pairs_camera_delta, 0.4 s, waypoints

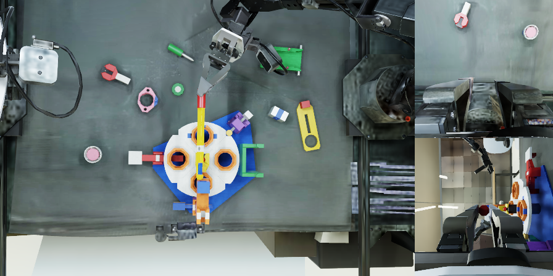R -10 -92 700, -42 91 -8, -4 7 100, 16. L -321 -97 597, 3 3 100, 0 100 -3, 25. Camera 852, 6 -3 -100

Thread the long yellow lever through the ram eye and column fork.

R: position x=+0 y=-19 z=+1 rotation rx=+0.0 ry=+0.1 rz=-0.3 grip=-16 | L: position x=+0 y=+0 z=+0 rotation rx=+0.0 ry=-0.1 rz=+0.1 grip=+1
